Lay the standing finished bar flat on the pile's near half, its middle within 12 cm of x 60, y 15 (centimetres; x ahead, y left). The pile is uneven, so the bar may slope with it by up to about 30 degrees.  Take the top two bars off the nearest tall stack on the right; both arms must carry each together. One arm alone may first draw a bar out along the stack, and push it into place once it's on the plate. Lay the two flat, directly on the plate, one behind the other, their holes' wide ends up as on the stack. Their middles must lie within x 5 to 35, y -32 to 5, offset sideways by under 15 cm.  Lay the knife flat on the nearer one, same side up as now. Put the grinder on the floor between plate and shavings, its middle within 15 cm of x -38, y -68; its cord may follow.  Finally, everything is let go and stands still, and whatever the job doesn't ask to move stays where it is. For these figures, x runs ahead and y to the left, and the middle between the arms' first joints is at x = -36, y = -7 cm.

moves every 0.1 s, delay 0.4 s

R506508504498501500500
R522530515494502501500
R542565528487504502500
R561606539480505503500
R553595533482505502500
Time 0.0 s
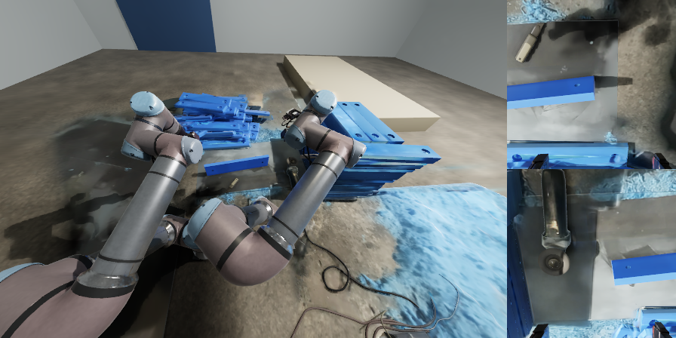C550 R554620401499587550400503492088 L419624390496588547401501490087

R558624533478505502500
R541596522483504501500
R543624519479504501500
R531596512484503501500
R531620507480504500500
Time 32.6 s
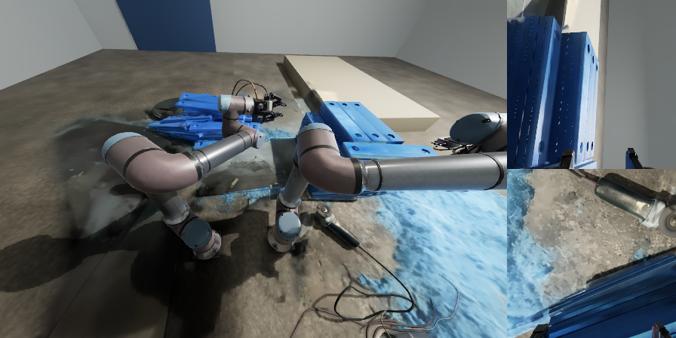C550 R675613336509597524407500537087 L542592425593521530520402506047

hold
hold
hold
R503499500
R513498503500503499500
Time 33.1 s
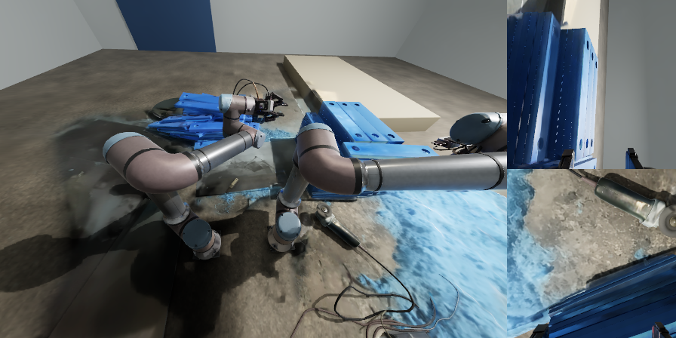C550 R675613336509597524407500537087 L543592424593521529520402506047

R528497506499506497500
R547496512499510496500
R566496519499514494500
R584496527499518493500
R598497537500522491500
R609499548502525489500
R616502559504527488500
R590503549504521490500
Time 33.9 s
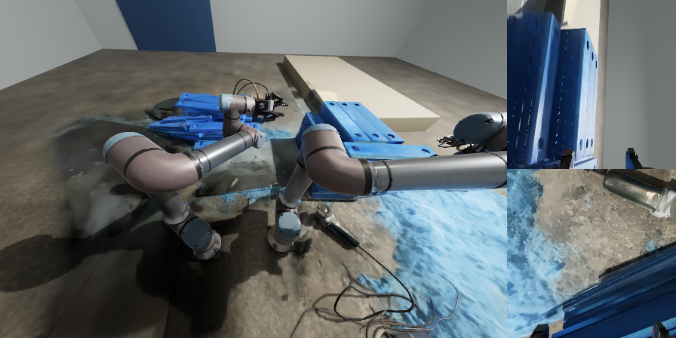C550 R687612339515596522411503545087 L543591424593521529520402506047

R590505558506522490500
R590508566508523489500
R594511578510525488500
R594515588513526488500
R571513571511520490500
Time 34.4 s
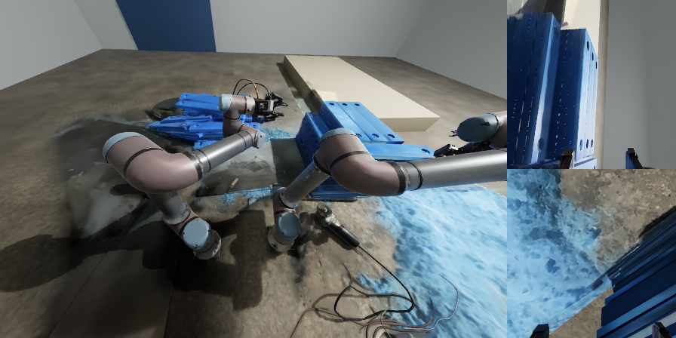C550 R717612353530594518425511566087 L543592424593521529520402506047

R565514574512519491500
R557516574513518491500
R553517576514518491500
R547517573514517492500
R538515564513514493500
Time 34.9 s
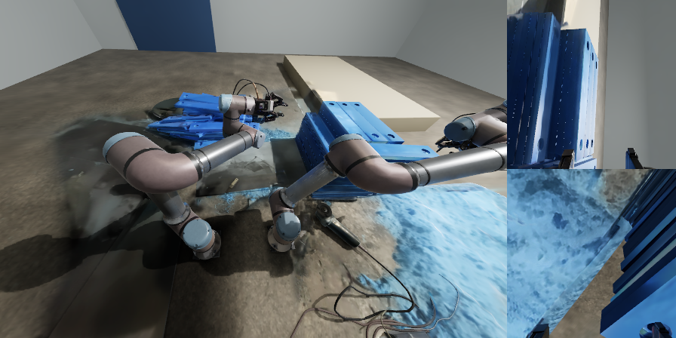C550 R745615377546587519446510584087 L543592424593521529520402506047

R527512548510510495500
R517508532506506497500
R510505519504504498500
R505503510
R503502505
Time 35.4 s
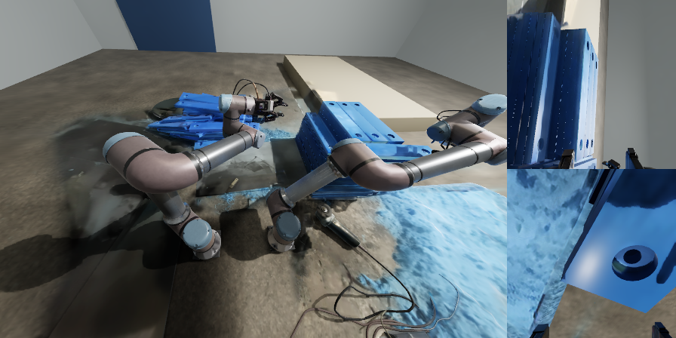C550 R758620397556580522461502592087 L543592424593521529520402506047

R502502503
R501502501
hold
hold
hold
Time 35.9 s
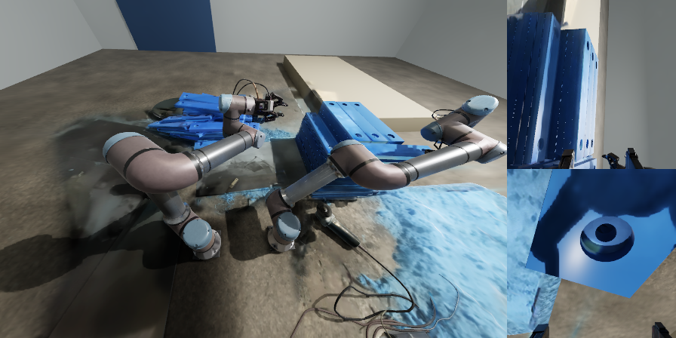C550 R760620401557579523463500593087 L543592424593521529520402506047

hold
hold
hold
hold
hold
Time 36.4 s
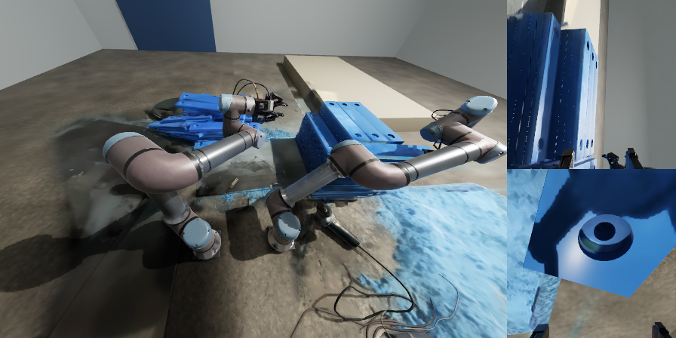C550 R760621401558579523463500593087 L543592424593521529520402506047

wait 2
R499502500 L505502498500501499500
R498505500 L510505496500503499500
R497508500 L514508494500504498500
R496511500500501500500 L518511493500505498500
R496514500 L519512492500505498500
R496515500 L520513492500505498500
R497516500 L521513491500505498500
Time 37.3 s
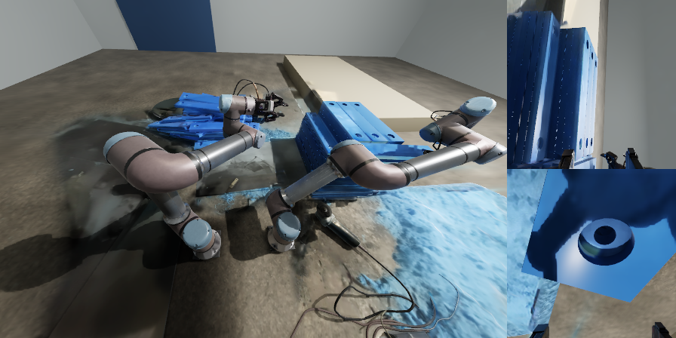C550 R759622401557579523463500593087 L544592424594520528519402506047

R498514500 L519511492500504499500
R499515500 L519511492500505499500
R499516501 L519511493500505499500
R499516501 L519512492500505498500
R500516501 L520511492500505498500
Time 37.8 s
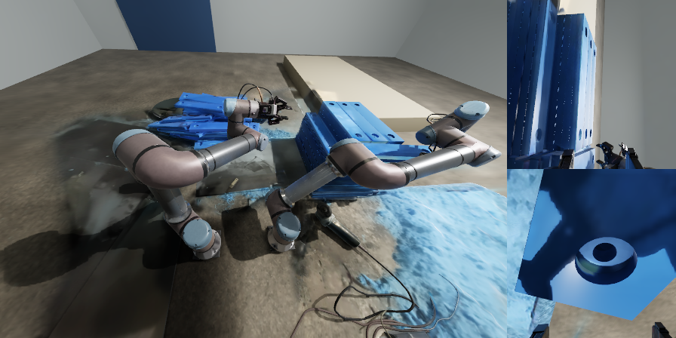C550 R759627401557579522464500593087 L550595421596518523518402505047

R500514501 L518510493500504498500
R498509498 L518510493500504498500
R496505496 L519510493500505498500
R494501495 L519511492500505498500
R493499493 L520511492500505498500
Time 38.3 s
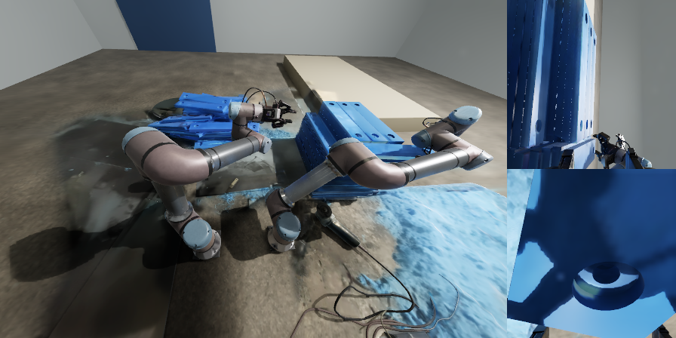C550 R758632401557579522464500593087 L556599419597517518516401504047

R494498494 L518510493500504498500
R492497491500502501500 L518510493500504498500
R490496489499503502500 L519510493500505498500
R488496487499504503500 L520511492500505498500
R487496486499504504500 L520511492500505498500
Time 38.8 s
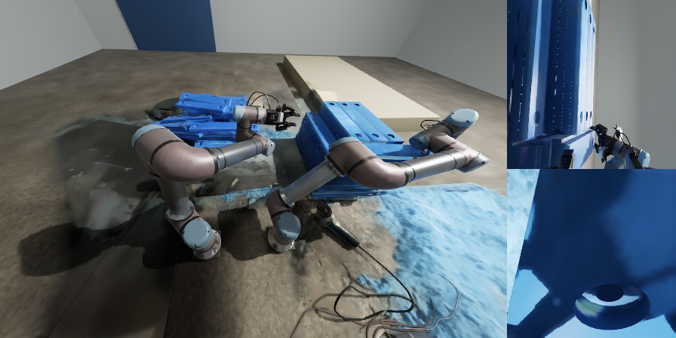C550 R757633399557579522464500593087 L562602417598515514514401503047

R489497487499504504500 L518510493500505499500
R488496486499504504500 L518510493500505499500
R488496485499504505500 L518510493500505498500
R487496485498504505500 L519511492500505498500
R487496485498504505500 L520511492500505498500
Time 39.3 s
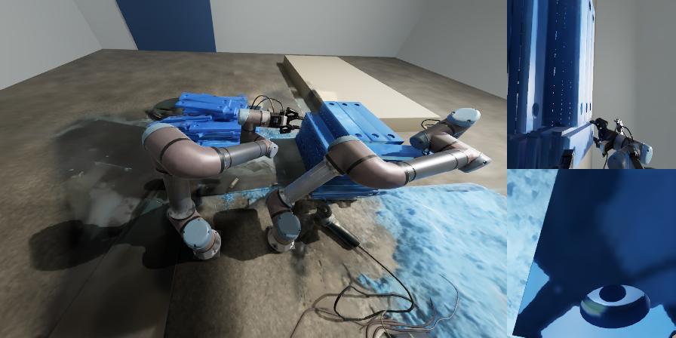C550 R754632396556581520467500594088 L568605414599513509513401503047

R489497487499504504500 L518510492500504498500
R489496486499504504500 L519510493500504498500
R488496485499505504500 L519510492500504498500
R487496485499505504500 L520511492500505498500
R487496484498505505500 L520511492500505498500
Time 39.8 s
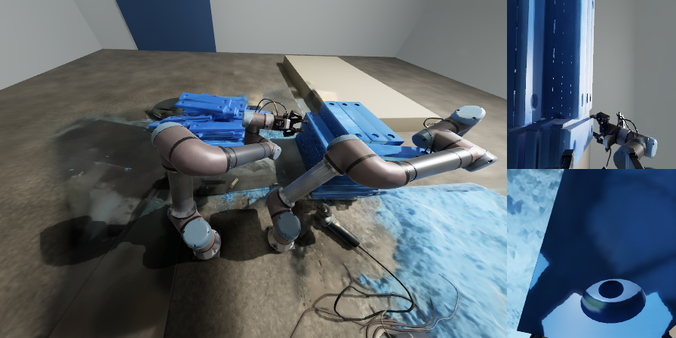C550 R750631392552584516470500596088 L573608412599511504511401502047

R489497486499504504500 L518510493500505498500
R493493491502502505500 L518510493500505498500
R497488495505500505500 L518510493500505498500
R500486498507499505500 L517510493500504499500
R502483499510498505500 L517510493500504499500
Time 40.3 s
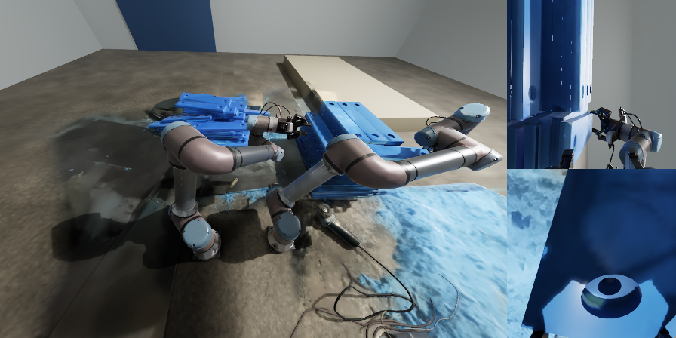C550 R747630388550586513475500597088 L578611410600509500509400502047

R503484499513497507500 L518511493500504499500
R499487495516496508500 L519511492500505498500
R495490490518495510500 L520511492500505498500
R492494488517495509500 L518510493500505498500
R490496486518495510500 L517510493500504498500
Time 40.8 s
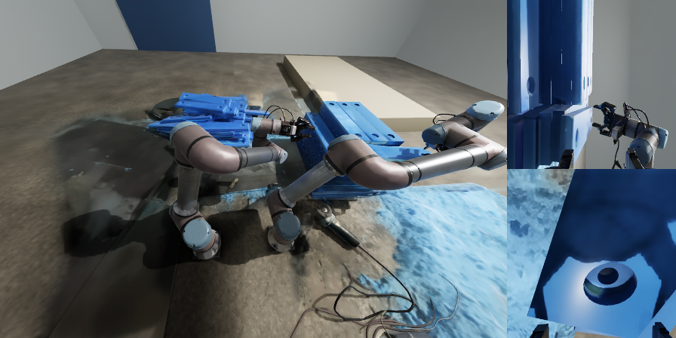C550 R746626386545587519475492596088 L583613408600508495508400501047

R488494484519495509500 L516509493500504498500
R488495485518495509500 L515508494500503499500
R487496484519495509500 L516509494500504499500
R486496483519495510500 L517510493500504498500
R487496484518495509500 L516509494500504498500
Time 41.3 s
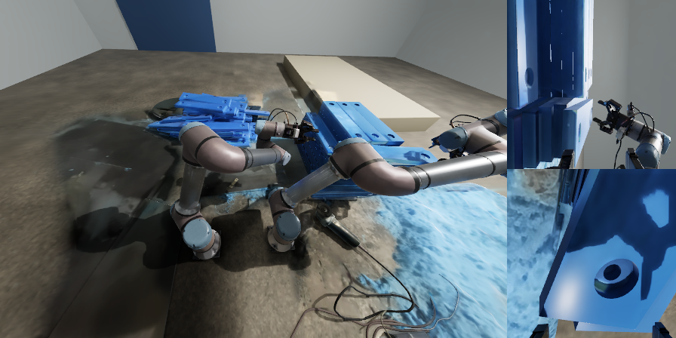C550 R744624383535586536472473592088 L589616406599506490506400501047

R487496484519495509500 L516509494500504498500
R487495483519495510500 L515509494500504498500
R488496484518496509500 L514508494501504499500
R487495483518496510500 L515509494501504499500
R487496483519495510500 L516510493500504499500
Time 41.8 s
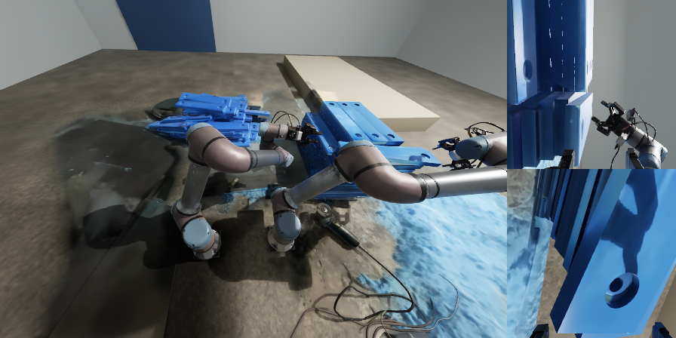C550 R740623378524581554471453583088 L594619404599504487505400501047

R488496484518496509500 L516510493500504499500
R486498485520495510500 L517510493500504498500
R485501487521495511500 L517510493500504498500
R487502490518495509500 L514508494500504498500
R485505494518495509460 L515509494500504499500
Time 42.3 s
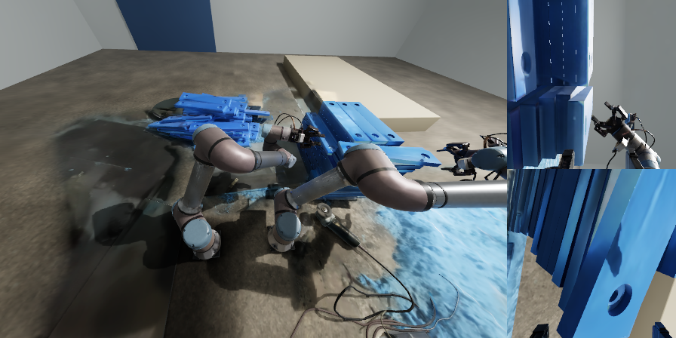C550 R736622373513571570472435571088 L598621402598503483503400500047

R484507497518495509460 L516509494500504499500
R484507499517496509460 L516509494500503499500
R482509500518496510490 L516508494500503499500
R482509500519496510467 L516508494
R483509500518496510483 L515507495
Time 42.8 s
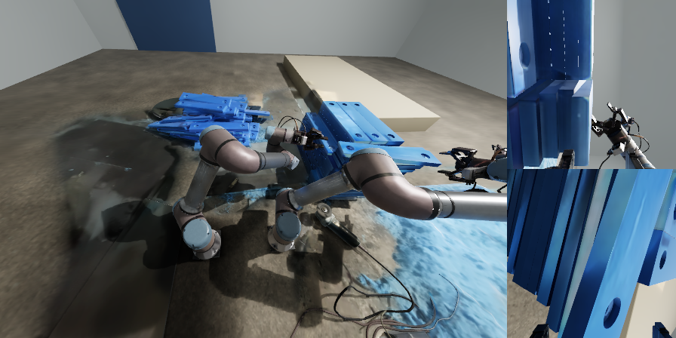C550 R732622370503556583476420555088 L603624400598502478502400500047

R483509500517496509500 L515507495500502499500
R484508500516496509500 L515506496
R485507501515496508500 L515506496
R487507501514497507500 L514506496
R488506501513497507500 L513505497
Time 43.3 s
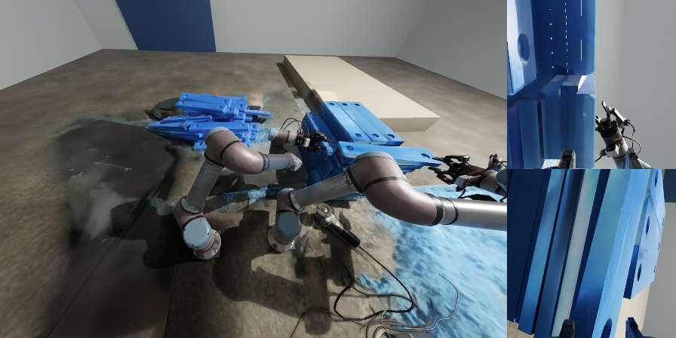C550 R726625370493540592483409538048 L607626398597501476501400500047

R489506500512497506500 L511504497
R490505500511497506500 L510504498
R491505500510498505500 L509503498
R492505500509498505500 L508503499
R493504500508498504500 L507503499
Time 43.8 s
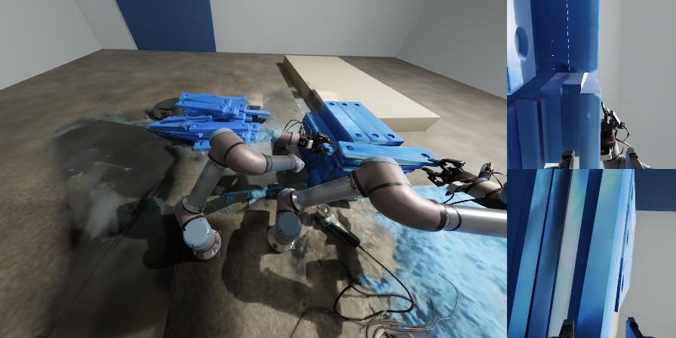C550 R721627371487525596489403524048 L612628397597500475500400500047

R495504500506498503500 L506503499
R495504500506499503500 L506503499
R496504500505499503500 L505503499
R496503500505499503500 L505503499
R496503500505499503500 L505503499
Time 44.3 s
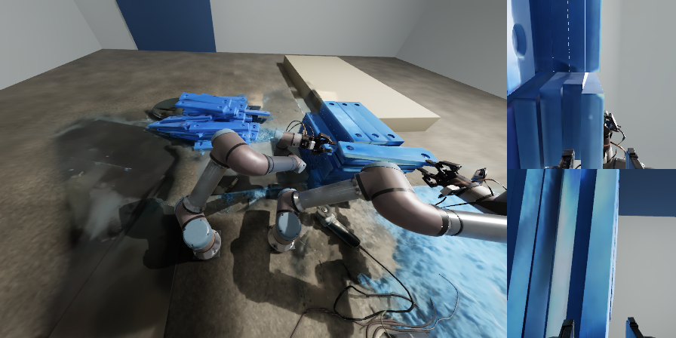C550 R718628371483514598493401513048 L614628396597500475500400500047

R497503500504499502500 L505502499
R497503500504499502500 L505502499
R497503500504499502500 L504502500
R497503500504499502500 L504502500
R497503500504499502500 L504502500
